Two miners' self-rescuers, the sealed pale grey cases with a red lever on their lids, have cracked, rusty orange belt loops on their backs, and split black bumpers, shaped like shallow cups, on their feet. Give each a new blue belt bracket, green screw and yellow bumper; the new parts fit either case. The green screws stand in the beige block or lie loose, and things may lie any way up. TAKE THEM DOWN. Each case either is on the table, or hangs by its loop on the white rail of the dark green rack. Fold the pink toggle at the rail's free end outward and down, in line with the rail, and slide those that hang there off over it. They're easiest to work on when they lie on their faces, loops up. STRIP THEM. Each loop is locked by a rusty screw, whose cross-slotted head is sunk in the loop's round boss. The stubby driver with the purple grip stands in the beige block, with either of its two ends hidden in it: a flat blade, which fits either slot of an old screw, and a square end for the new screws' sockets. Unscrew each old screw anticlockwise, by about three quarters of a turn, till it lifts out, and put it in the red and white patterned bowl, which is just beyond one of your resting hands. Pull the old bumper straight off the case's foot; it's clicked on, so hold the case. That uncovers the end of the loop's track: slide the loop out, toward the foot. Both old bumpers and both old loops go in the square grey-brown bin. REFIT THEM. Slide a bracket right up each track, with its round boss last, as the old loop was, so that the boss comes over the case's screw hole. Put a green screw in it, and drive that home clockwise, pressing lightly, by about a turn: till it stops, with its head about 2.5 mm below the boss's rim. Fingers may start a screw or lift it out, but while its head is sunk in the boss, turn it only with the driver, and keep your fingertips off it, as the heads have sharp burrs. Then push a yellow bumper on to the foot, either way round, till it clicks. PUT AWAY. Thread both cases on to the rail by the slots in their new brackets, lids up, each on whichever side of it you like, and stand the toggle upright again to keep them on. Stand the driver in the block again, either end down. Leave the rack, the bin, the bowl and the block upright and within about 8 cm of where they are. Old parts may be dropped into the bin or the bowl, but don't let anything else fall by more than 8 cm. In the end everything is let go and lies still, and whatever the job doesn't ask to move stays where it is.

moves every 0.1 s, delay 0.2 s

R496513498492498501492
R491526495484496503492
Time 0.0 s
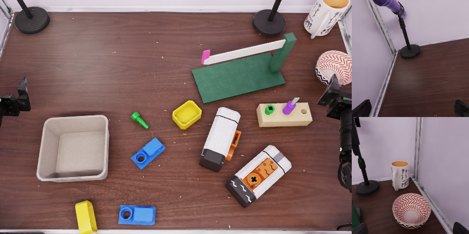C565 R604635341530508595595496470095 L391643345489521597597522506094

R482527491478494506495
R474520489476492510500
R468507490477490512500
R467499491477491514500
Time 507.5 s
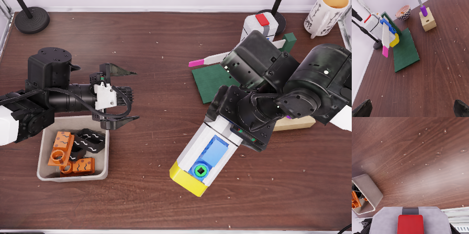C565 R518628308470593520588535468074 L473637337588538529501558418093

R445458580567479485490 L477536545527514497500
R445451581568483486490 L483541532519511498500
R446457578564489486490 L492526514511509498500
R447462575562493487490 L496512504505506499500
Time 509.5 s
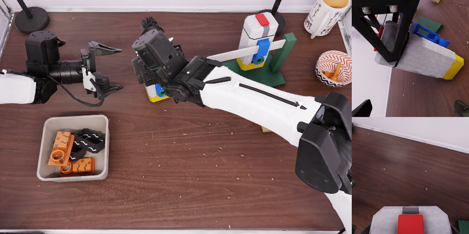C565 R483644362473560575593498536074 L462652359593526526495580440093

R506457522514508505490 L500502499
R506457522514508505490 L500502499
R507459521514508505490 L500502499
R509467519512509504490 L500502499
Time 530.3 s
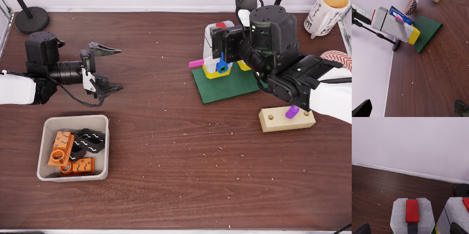C565 R528619366475540588596500528088 L462652358593526526495579440093

R503532491491500495500
R503529492491500495500
R503522494493500496500
R501513498496500498500
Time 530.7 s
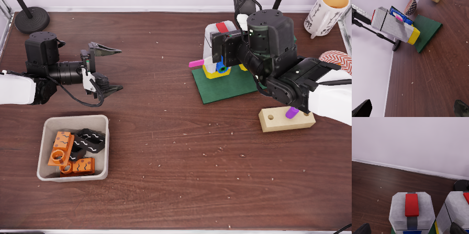C565 R529624364476544586596499527088 L462652358593526526495579440093

R499509500
R499506501
R498505501
R499505501
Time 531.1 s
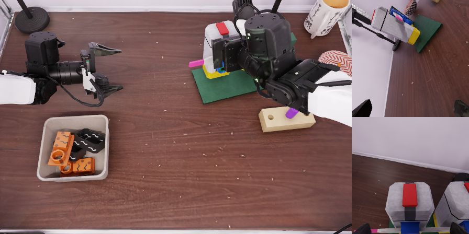C565 R529626363477547585596498527088 L462652358593526526495579440093

R499505501
R499503501
hold
R499498501
R499497501
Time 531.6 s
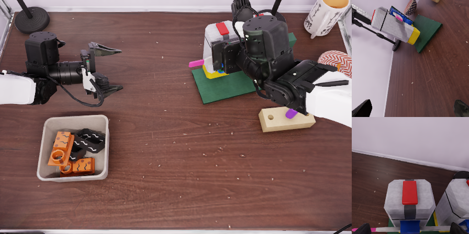C565 R529628363477549584596498527088 L462652358593526526495579440093

R499497501
R499497501
R499497500
R499497501
R499497500
R499498500
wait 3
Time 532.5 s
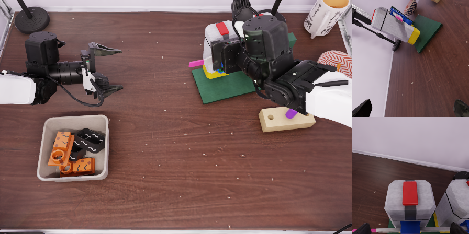C565 R529627363477548585596498527088 L462652358593526526495579440093

hold
R495487496508502491460
R491475492516503483460
R476474481524503478460
R467477475529503477460
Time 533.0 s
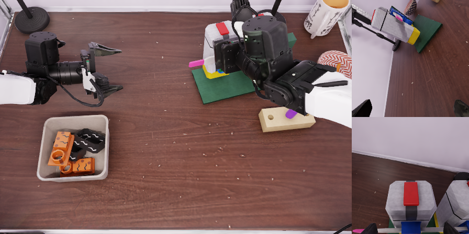C565 R527626362479546586596493528050 L462652358593526526495579440093

R469511475526503480460
R475543479521504483475
R485565486513505484495
R490568488509505485500
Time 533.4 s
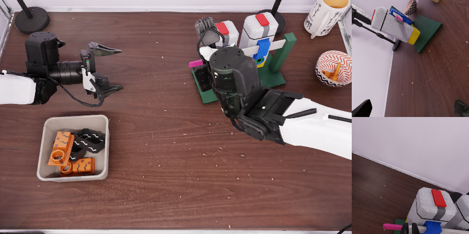C565 R512628351479528594590469529000 L462652358593526526495579440093

R495545492507504489500
R497528494505503493500
R499510497504503496500
R503501500503503498500
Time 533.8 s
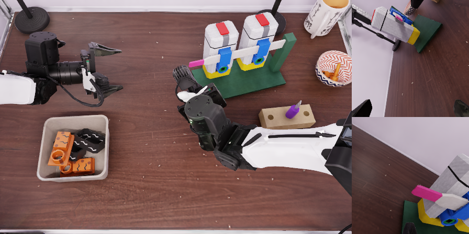C565 R508651347484528595584454528000 L462652358593526526495579440093

R506499502502504498500
R506500501502503498500
R506501501501503498500
R506501501501503497500
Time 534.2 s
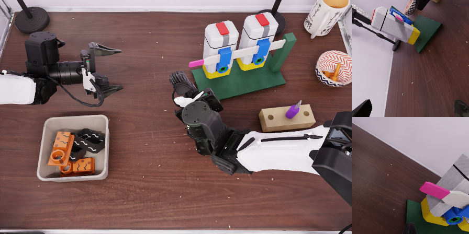C565 R508651347484526595585454527000 L462652358593526526495579440093

R505503501500503497500
R504503500500502498500
R502503500
R501503500
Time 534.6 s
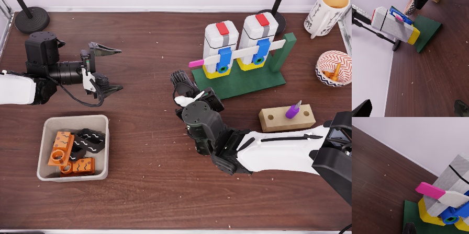C565 R509650347487525596585453524000 L462652358593526526495579440093

R500503500
R500502499
hold
hold
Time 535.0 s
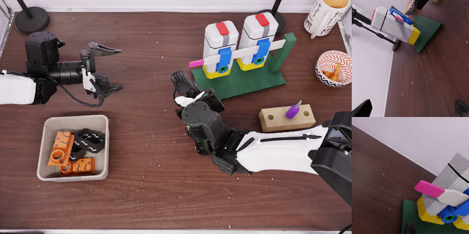C565 R509651347487525596584452524000 L462652358593526526495579440093

hold
R500502505
R499504510499499499500
R498507520
R494507528
R493503534
R493498535501498502500
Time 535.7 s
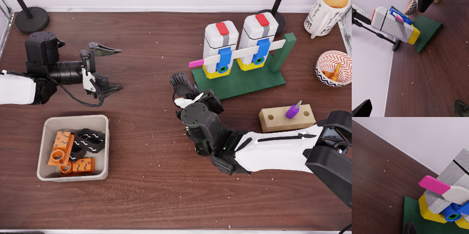C565 R509655349488527596583450525000 L462652358593526526495579440093

R492496531501498503500
R491495528501498503500
R491494524501498503500
R493494520501498503500
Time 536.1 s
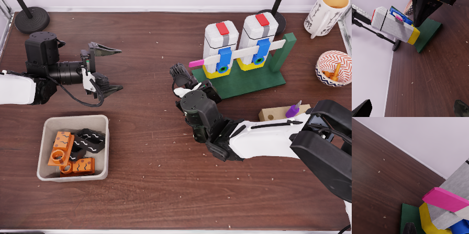C565 R509657357489527596583450524000 L462652358593526526495579440093

R495493515501498502500
R496492511
R497487509
R498483509
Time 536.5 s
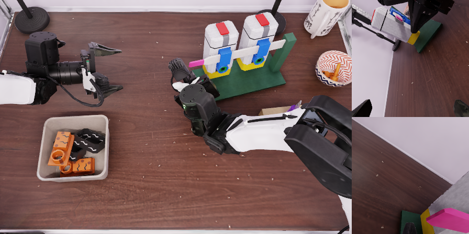C565 R508658360489527595583449524000 L462652358593526526495579440093

R499478509
R498472509501499503500
R499466509502499504500
R498459509503499505500
